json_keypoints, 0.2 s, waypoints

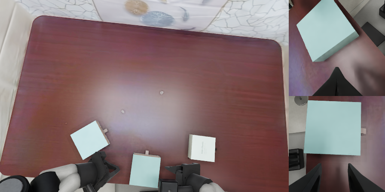R 189 -20 67, 8 54 -84, 99 -15 -1, 35. L 215 138 62, -11 -65 -75, -68 61 -42, 0. Camera 347 67 590, 17 -5 -98, -6 -100 4
{"right": {"points": [179.8, -85.0, 167.2, 161.4, -16.0, 66.9, 216.2, -24.3, 66.4]}, "left": {"points": [228.8, 215.9, 152.8, 208.3, 144.4, 58.1, 221.8, 132.3, 66.4]}}

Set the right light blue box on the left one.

{"right": {"points": [176.2, -86.0, 164.5, 159.4, -16.3, 64.2, 215.1, -25.7, 64.3]}, "left": {"points": [224.8, 204.9, 152.0, 203.6, 132.7, 58.0, 217.1, 120.5, 66.5]}}
